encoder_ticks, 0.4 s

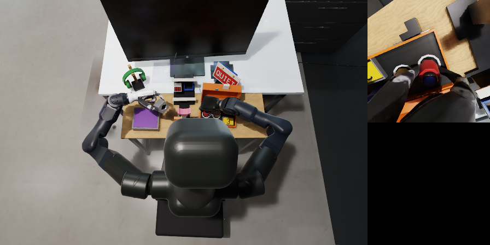R joints -54 -45 62 -9 -28 -7 31, 398 -96 57, -1 0 -100, 47 88 0, 33, tips 16 92 172, 17 141 186, 0 92 117, -19 97 119, -36 103 117. L joints -41 53 -32 7 -42 -3 -50, 376 150 219, -60 -78 -17, 79 -61 -3, 45, tips -4 88 165, -3 150 177, 10 97 113, 24 100 112, 41 104 109. Camera -16 19 1138, 31 1 -95, 0 -100 -1
1428,1535,2750,1944,1735,1964,2401,33,16,92,172,17,141,186,0,92,117,-19,97,119,-36,103,117,1583,2653,1686,2122,1570,2018,1475,45,-4,88,165,-3,150,177,10,97,113,24,100,112,41,104,109

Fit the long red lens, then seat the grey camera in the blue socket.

1367,1514,2717,2006,1922,1889,2453,0,16,91,172,17,140,186,0,92,117,-19,97,119,-36,103,117,1583,2653,1686,2122,1570,2018,1475,0,-4,88,165,-3,150,176,10,97,113,24,100,112,41,104,109
